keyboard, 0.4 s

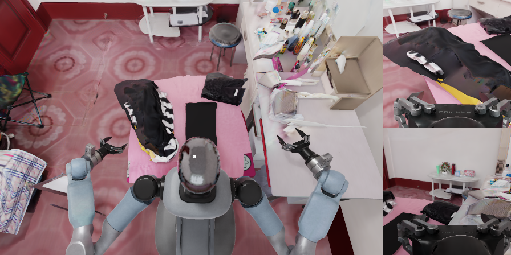R 466 920 446, -35 25 90, 93 -2 37, 104. L -423 1083 472, 33 59 73, 91 1 -42, 104. Camera 1259, -1 89 45, 100 1 0

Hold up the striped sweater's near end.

R> a7 w15 q2 l3
